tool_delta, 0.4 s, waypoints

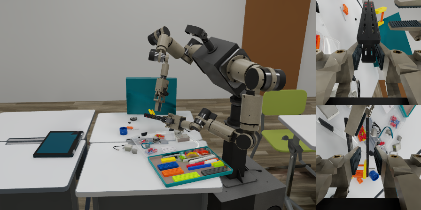R 0 662 1744, -18 91 -38, -48 -42 -77, 24. L 41 724 1725, -51 21 84, 22 -91 36, 23. Camera 833, 0 34 94, 100 0 0

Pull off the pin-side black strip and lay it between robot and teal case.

R499500545502501501499 L500500500500500500477
